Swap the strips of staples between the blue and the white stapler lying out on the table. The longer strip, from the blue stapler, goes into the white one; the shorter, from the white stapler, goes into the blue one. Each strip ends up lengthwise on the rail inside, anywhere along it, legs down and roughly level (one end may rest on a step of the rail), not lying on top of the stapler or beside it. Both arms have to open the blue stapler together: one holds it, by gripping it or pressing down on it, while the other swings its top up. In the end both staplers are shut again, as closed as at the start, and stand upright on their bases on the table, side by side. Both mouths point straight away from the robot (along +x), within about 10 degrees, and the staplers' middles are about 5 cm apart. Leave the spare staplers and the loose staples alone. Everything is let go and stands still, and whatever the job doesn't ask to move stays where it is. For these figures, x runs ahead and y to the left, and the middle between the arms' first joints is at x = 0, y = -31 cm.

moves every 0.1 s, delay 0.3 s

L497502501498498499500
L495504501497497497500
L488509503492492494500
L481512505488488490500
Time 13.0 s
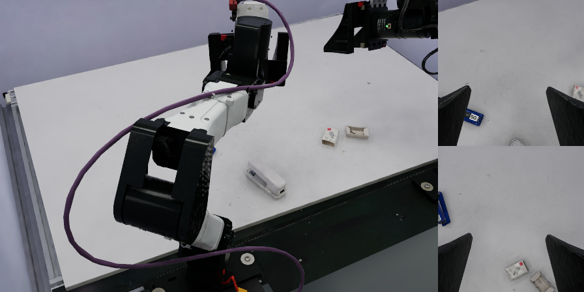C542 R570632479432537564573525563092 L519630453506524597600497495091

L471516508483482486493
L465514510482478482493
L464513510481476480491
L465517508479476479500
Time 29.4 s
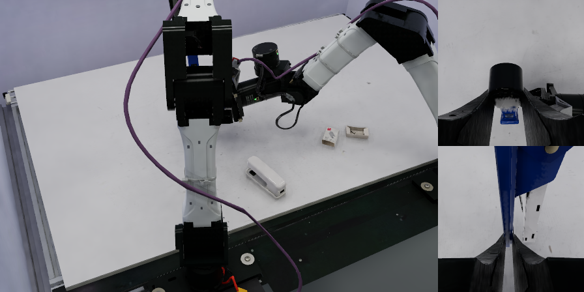C542 R492673460404518477477502597010 L487630481484573566598502521029

R499506502473503496491 L496518531499499497490
R500505503476503496491 L496518529500499497490
R500505503478503496491 L496517527500499497490
R500505503481503496491 L496516524500499497490
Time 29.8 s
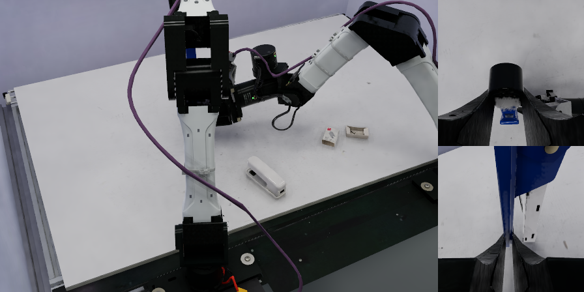C542 R491675460405516474479526594009 L486635488485577562598504519029

R499504503482503497491 L496514522501498497490
R500504503486502497491 L497512519502498497490
R500504503490502498491 L497510515502497497490
R500503504492502498491 L497507514503497497490
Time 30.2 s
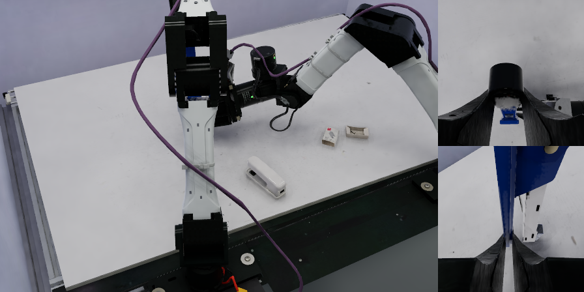C542 R491676460405514473482543589009 L486638492486579559598504518029

R500503504493502498491 L498506514503497497490
R501504504494502498491 L498506513503497497490
R501504505494502498491 L498507513503497497490
R501505505495502498491 L498507513503497497490
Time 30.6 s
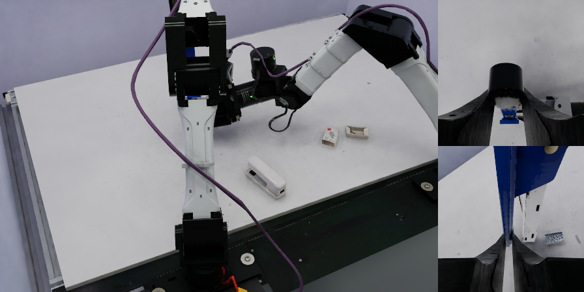C542 R491676460405514472482546587009 L485639493486580559598504517029

R501505504495502498491 L498507513503497497490
R501505504495502498491 L498507513503497497490
R501505504495502498491 L498507513503497497490
R501505505495502498491 L498507513503497497490
R501505505495502498491 L498507513503497497490
R501504504495502499491 L498506512503498497490
R500501504496502499491 L498502510503498498490
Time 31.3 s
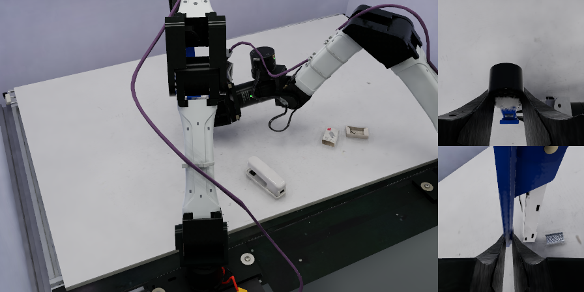C542 R491676460405514472482547586009 L485639493486580559598504517029

R499498502497502500491 L499498508504498498490
R499496502 L499495506504498499490
R499496502 L499494506504498499490
R499496502 L499495506504498499490
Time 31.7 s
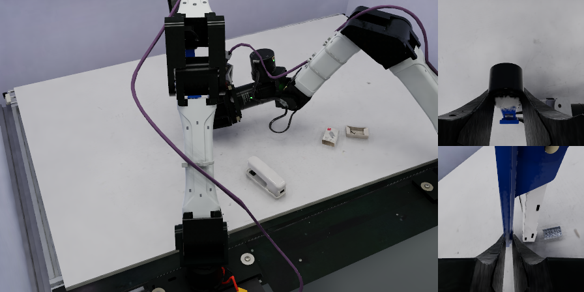C542 R492678460405515473484550585009 L485642495487581558598503518029

R499496501 L499494506504498499490
R499496501 L499495506504498499490
R499496501 L499494506504498499490
R499496501 L499495506504498499490
R499496501 L499495506504498499490
R499496501 L499495506504498499490
R499497502 L499495506504498499490
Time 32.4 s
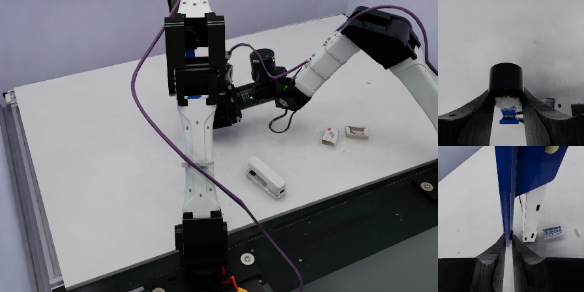C542 R492678460405515473484550585009 L485642495487580558598503518029

R500496501506500502491 L499489500505497499490
R500494501512500503491 L500484495506497499490
R501491500523499505491 L502476483508497499490
R502488500533499507491 L504466471510497499490
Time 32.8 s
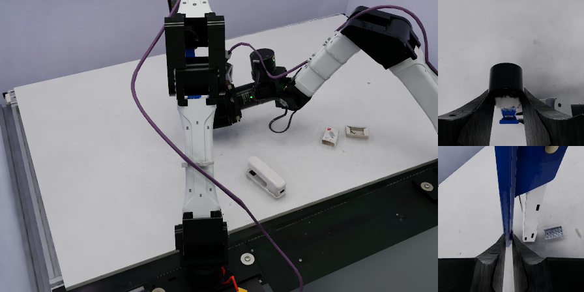C542 R492677460405515473484552584009 L485642495487580558598503518029

R503482497544499509491 L506458456511496500490
R503476495550498511491 L508453448512497500490
R503476496554498511491 L510457445512497500490
R503478499556498512491 L509464445512497500490
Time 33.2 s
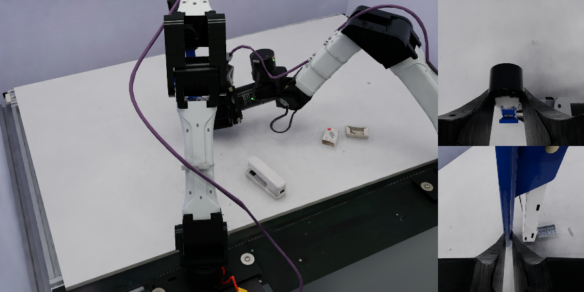C542 R492678461405517474482537591009 L486639491487577562598501519030

R505482501557499511491 L511476447511497500490
R506485502557499510491 L512485448511498500490
R507485502557499510491 L513493450511498500490
R506484502558499511491 L513496452511499500490
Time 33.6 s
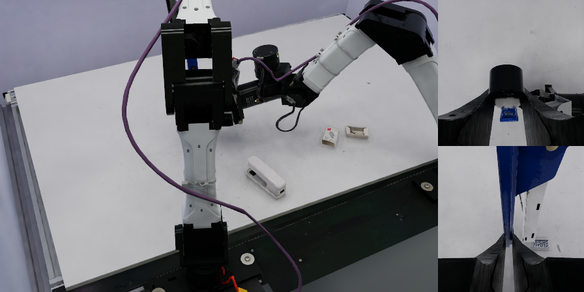C542 R492673458404518478477493597009 L487627474486569571598499521030

R506482503558499511491 L514502455510500501490
R506481502558500511491 L514506457510501501490
R506481502557499511491 L513511462509501501490
R506481501556500510491 L513515466509502501490
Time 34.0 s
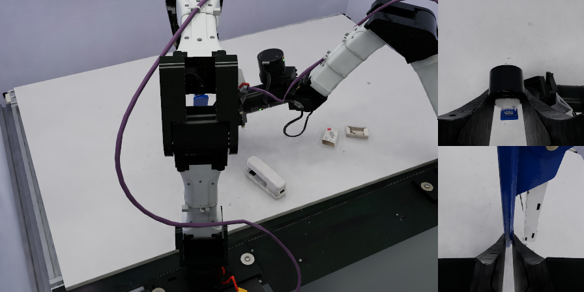C542 R493671457403519483476450583009 L490626459484561577597495524030

R506481501553499509491 L512517472508502501490
R507482501550500509491 L511519477508503502490
R506482501544500508491 L510517484507503502490
R506483500539500507491 L509516489506503502490
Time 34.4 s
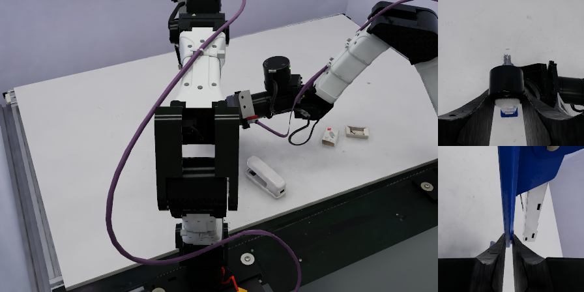C542 R494669457402516489480417553009 L493629447483554583597493524030

R505486499529500505491 L506512495503503503490
R504489498521500503491 L505509499501503503490
R504492496515500502491 L504507501500502503490
R504494496512499501491 L504507501500502503490
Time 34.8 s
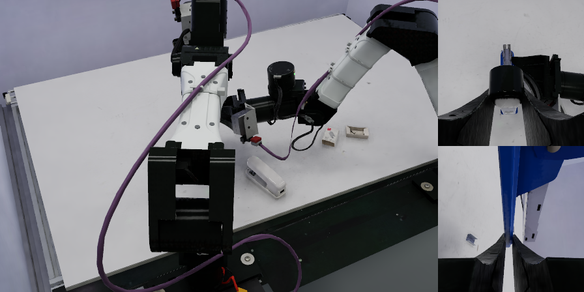C542 R495666458401514493485404525009 L495632442484548586597491523030

R504495495510499501517 L503507501500502503490
R504496494509499501517 L503507501500502502490
R504497494509499501516 L503507501500502502490
R504496494508499501500 L499507500500501504490
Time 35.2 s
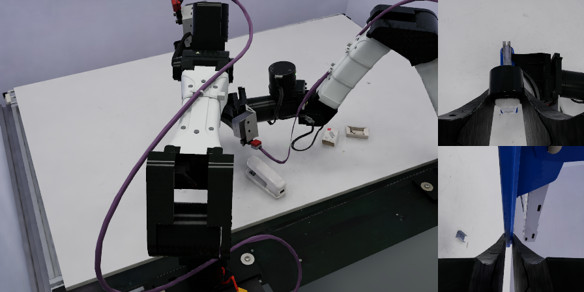C542 R494665459401513494486403520010 L495632442484548586597491523030

R504496494507499501500 L498509499499501504490
R504496494507499501500 L497509499499501505490
R504497494506499501500 L497509499498500505490
R504497494506499501500 L494510498498499505490
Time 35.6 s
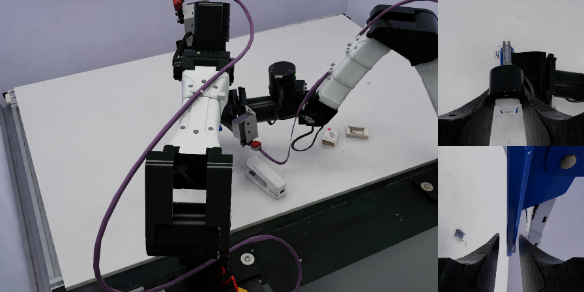C542 R494665459401513494486403518025 L497631443487547587597488521030

R504497494506499501500 L491509498498498505490
R504496493506499501500 L482509497498495505490
R504496493506499501500 L475510496498492505490
R504497494506499501500 L461513493498489506490
R504497497505499500500 L451516489498487507490
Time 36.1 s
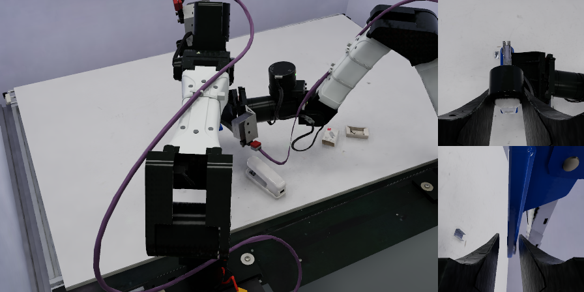C542 R495665459401513494486402517025 L497631443487547587597488521030

R509496501503501500500 L442523483499487509490
R514495504500502500500 L439524479501489511490
R527491513495507500500 L438527476502493513490
R538482522490511501500 L437528475503495514490
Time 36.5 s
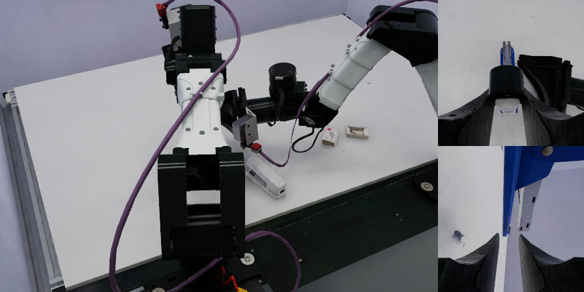C542 R494664458401512494487402516025 L486635440477549584593487533030

R551472532484517503500 L439528476503498515490
R560466542479521504500 L442528478503500516490
R566468547476524503500 L452524484502502515490
R569475546473524502500 L460520489503504515490
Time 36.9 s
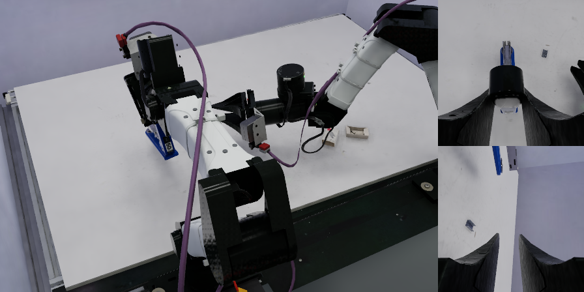C542 R502665459401515498485404522025 L469644432466548581589488545030

R570484544471524499500 L474517496502505514490
R571494542469523497500 L482518499501506513490
R572500541468523495500 L490518501500505512490
R572504540467522494500 L492517501500504511490
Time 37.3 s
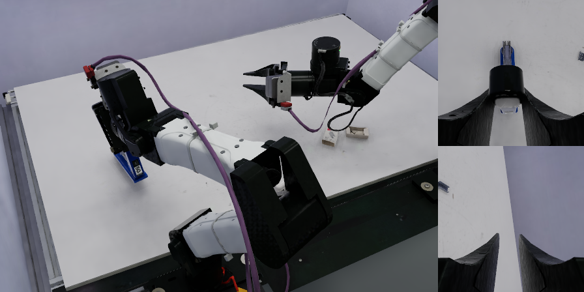C542 R522649475402509520501411546025 L453654425459544580587491549030

R573509537466522493500 L493521498498502509490
R573512535465521493500 L493524496497501508490
R570511532464520494500 L494522495496500507490
R567504531465519495500 L494519493495500506490
